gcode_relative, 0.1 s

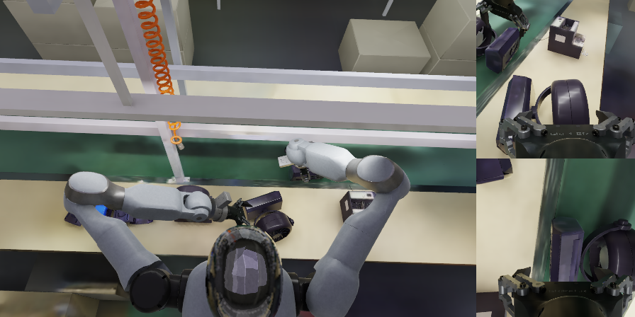R 575 -299 155, 27 -29 -92, 96 18 23, 101. L 319 -70 197, 13 -75 -65, -94 -30 15, 101. Camera -86 19 1341, 51 0 -86, 3 -100 2

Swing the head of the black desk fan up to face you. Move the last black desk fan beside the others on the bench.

T1 G91 G1 X2.1 Y-3.2 Z-1.1 A-0.5 B-0.9 C-0.2 S101.6
T2 G91 G1 X0.0 Y-4.7 Z-2.4 A-0.1 B0.0 C0.9 S101.4
